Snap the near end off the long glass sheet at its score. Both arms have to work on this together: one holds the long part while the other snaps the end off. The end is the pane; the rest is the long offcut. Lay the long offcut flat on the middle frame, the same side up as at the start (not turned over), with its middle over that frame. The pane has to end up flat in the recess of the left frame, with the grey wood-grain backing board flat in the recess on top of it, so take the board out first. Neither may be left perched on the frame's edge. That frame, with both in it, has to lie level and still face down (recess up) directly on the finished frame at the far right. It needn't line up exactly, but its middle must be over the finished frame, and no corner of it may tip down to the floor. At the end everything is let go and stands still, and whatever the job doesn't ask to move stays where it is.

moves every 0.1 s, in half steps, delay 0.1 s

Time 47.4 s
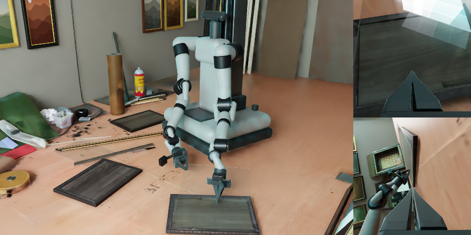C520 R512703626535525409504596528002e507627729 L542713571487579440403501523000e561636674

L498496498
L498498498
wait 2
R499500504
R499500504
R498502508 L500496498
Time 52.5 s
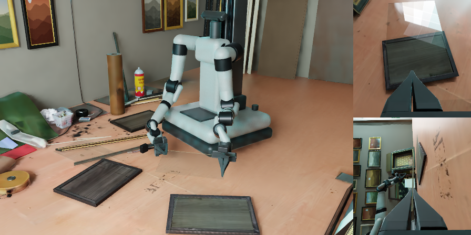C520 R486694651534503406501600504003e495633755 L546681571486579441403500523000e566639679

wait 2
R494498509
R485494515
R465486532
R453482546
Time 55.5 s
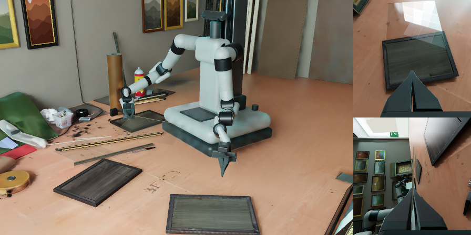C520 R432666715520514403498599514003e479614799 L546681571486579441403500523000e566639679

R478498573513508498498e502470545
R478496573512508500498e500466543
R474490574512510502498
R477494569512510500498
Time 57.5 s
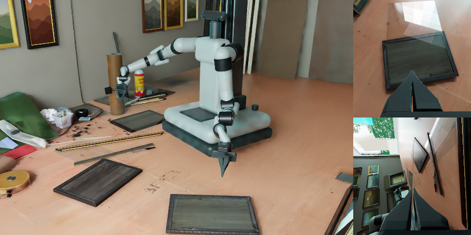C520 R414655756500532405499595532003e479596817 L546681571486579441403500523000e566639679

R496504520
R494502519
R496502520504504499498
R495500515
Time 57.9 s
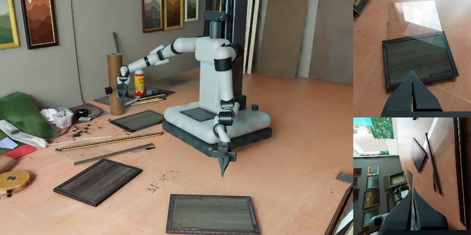C520 R414655758499533405501595533003e479595817 L546681571486579441403500523000e566639679

R496500511
R500508510
R502508511
R502510509
R500508508
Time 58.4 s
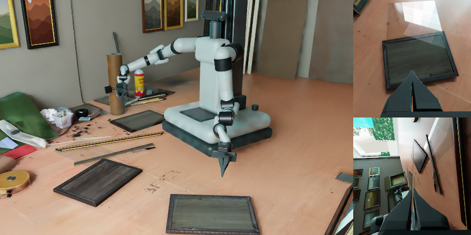C520 R413654759498533406501594533003e479595817 L546681571486579441403500523000e566639679

R501506504
R499504504
R502502502
hold
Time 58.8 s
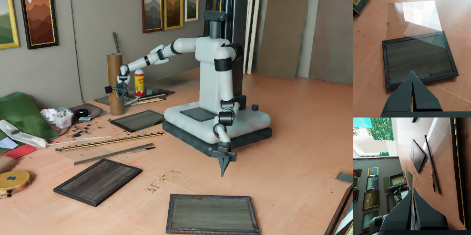C520 R413655760498534406501594534003e480595818 L546681571486579441403500523000e566639679

hold
hold
hold
L500500500502498502500e498498498
L501500494501492515500e492498498
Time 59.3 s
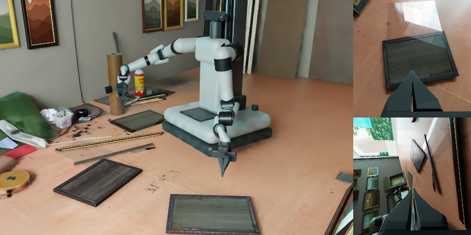C520 R413655760498534406501594534003e480595818 L546681571485579441403499523000e565639679

L502502488500484531500e482496501
L503502482498476544500e471494505
L501504486499468557500e462492507
L507506487498460565500e456490508
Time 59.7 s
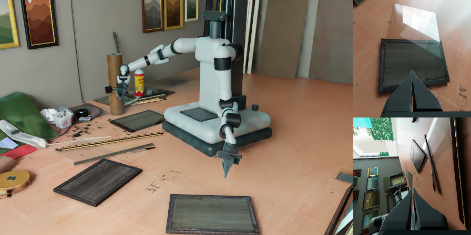C520 R413655760498534406501594534003e480595818 L550681567472571436406466504000e560638679

L516506489497452571500e451486511
L522512500498446573500e449484513
L533520510498442573500e448484515
L537530521499440569500e450482517
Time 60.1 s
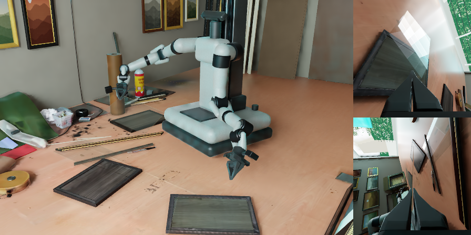C520 R413655760498534406501594534003e480595818 L559683567468552421440424474000e551635682

L537538531500440563500e452482517
L533542541504444556500e456482516
L524542543505454546500e463482513
L517536538504464533500e471486511
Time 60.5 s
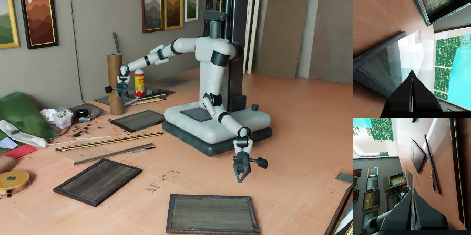C520 R413655760498534406501594534003e480595818 L568691575483544412484410459000e545632684

L506524523503478519500e482490507
L496510509502492509500e491494502
L494500499
L496498499
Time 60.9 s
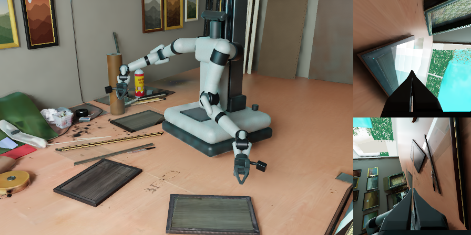C520 R413655760498534406501594534003e480595818 L568694577486543411492410457000e542631685

hold
hold
hold
hold
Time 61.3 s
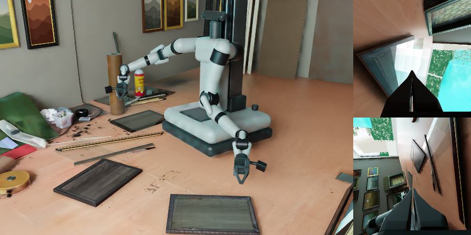C520 R413655760498534406501594534003e480595818 L568694577486544411492410457000e542631685

L498514498496500501540
L498528498494500501540
L498548498490500500540
L505558497485498501521
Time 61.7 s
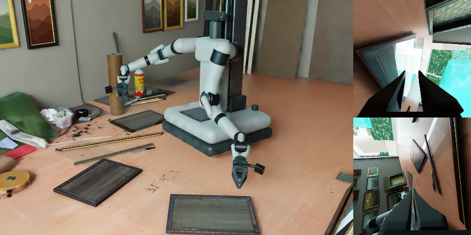C520 R413655760498534406501594534003e480595818 L566699577485541410494409460042e544632685

L509548496488500500508
L509530494492500498500
L509512485492498498500
L503506482492500500500
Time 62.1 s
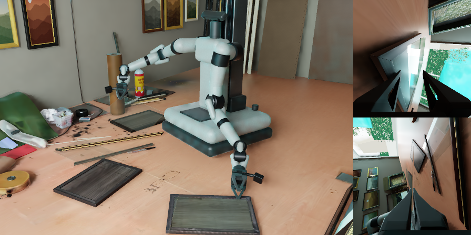C520 R413655760498534406501594534003e480595818 L567707576485536408494407464050e550634683

L497506483
L499504482
L503498474
L498494469
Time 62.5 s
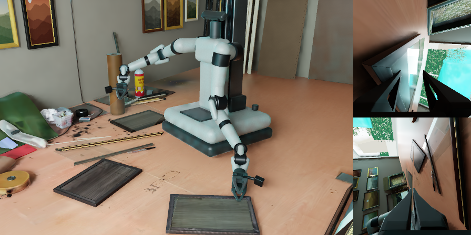C520 R413655760498534406501594534003e480595818 L566709572484535408495406466050e554634678

L496496469
L495496471
L499496482
L499496485
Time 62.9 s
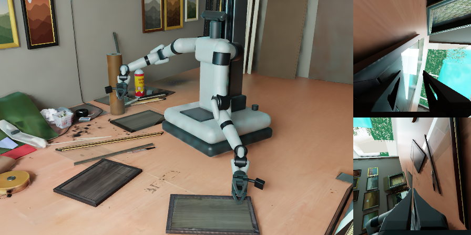C520 R413655760498534406501594534003e480595818 L565709568484535408494406466050e556632674

L499496485
L497496483
L499496485
L500496488
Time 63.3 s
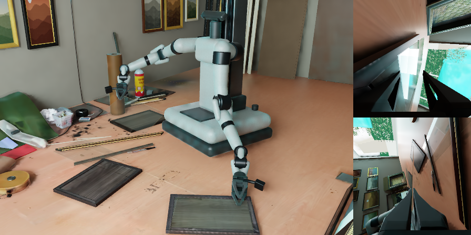C520 R413655760498534406501594534003e480595818 L565709566484535408495406466050e557631671

L500496488
L498496487
L498496489
L500496492
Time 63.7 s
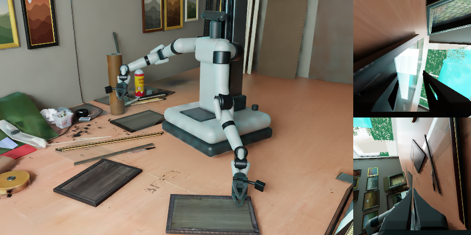C520 R413655760498534406501594534003e480595818 L565709564484535408495406466050e558630669

L501496496
L500496498
L500496498
hold
Le496480481
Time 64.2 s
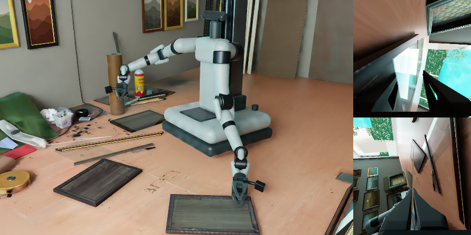C520 R413655760498534406501594534003e480595818 L565709563484534407495406466050e559628667

Le497458461
L493494495e510448449
L489494496e524446450
L485490493e538448452
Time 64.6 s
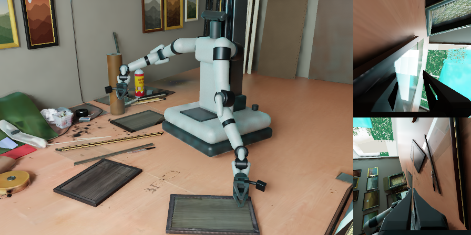C520 R413655760498534406501594534003e480595818 L567709564485534407492406466050e560622661

L481490492497500506500
L477488492495500505500
L475488493495500505500
L468490498496502509500
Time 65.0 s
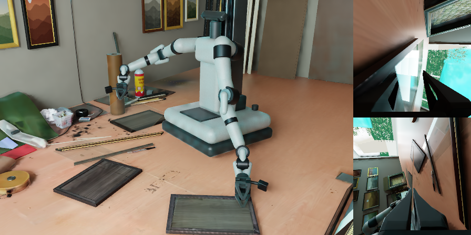C520 R413655760498534406501594534003e480595818 L569709563487534407492406467049e563619658

L475486493497502507500
L479488492497502506500
L483492495
L491492496
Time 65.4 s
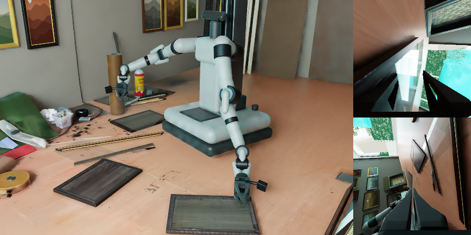C520 R413655760498534406501594534003e480595818 L567709563485534407493406467050e564618657

L496494497
L494498499
L496498497
hold
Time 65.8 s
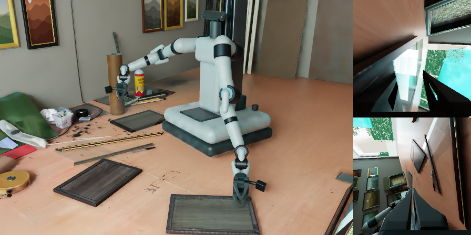C520 R413655760498534406501594534003e480595818 L565709563484534407494406467050e564617657

hold
L506498499
hold
hold
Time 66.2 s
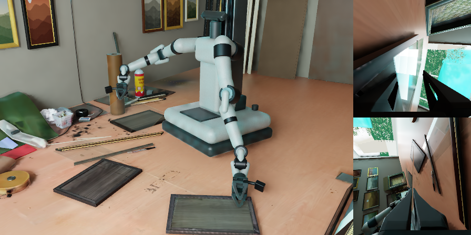C520 R413655760498534406501594534003e480595818 L566708563486533407494406467050e564617657

L496502501
hold
hold
hold
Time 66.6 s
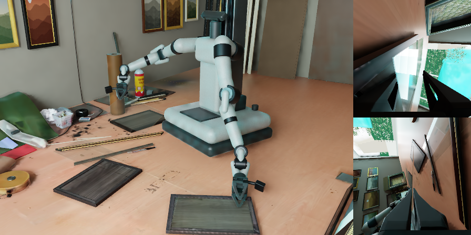C520 R413655760498534406501594534003e480595818 L565709563485534407494406467050e564617657

hold
L500498500496500499460
L502496500494500501460
L500490500489500502464
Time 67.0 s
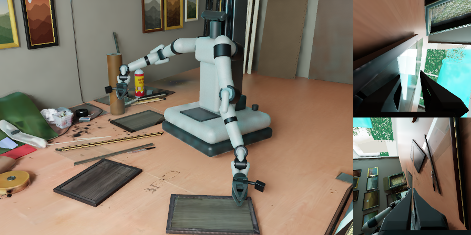C520 R413655760498534406501594534003e480595818 L565709564484533407495406468016e564618657

L499482496485500501484
L501482496484500501494
L500484498483500503495
L502486500485500501500
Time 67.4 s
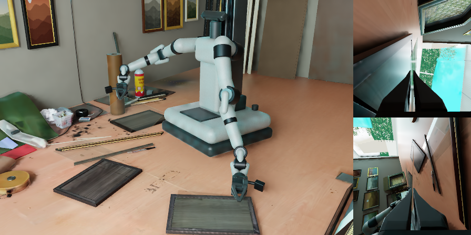C520 R413655760498534406501594534003e480595818 L564705563484521404497402479003e564619658

L504488501487500502500e499508506
L502494509492500500500
L503494515494498499500
L497496528
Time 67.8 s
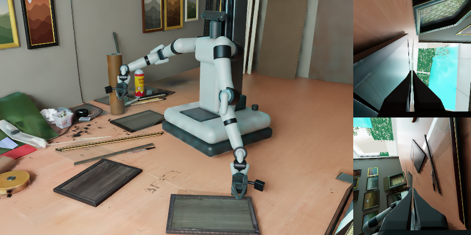C520 R413655760498534406501594534003e480595818 L565705567485516402497401484002e560621662

L487494534498498502499
L482496541498498502499
L481496545498498502499
L481496547498498502499
